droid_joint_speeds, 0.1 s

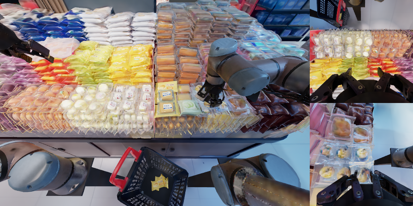R joints 101 -108 126 -106 -105 -84, 315 -295 358, 2 -26 -97, -99 -10 0, 42. L joints 71 -126 113 -102 -81 -16, 374 479 569, 46 1 -89, 0 100 1, 88. Camera -44 1 813, 62 1 -79, 1 -100 0

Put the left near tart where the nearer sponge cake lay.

[0.00, 0.00, 0.01, -0.01, 0.00, 0.00, 0.53, 0.00, 0.00, 0.00, 0.00, 0.00, 0.00, 0.00]
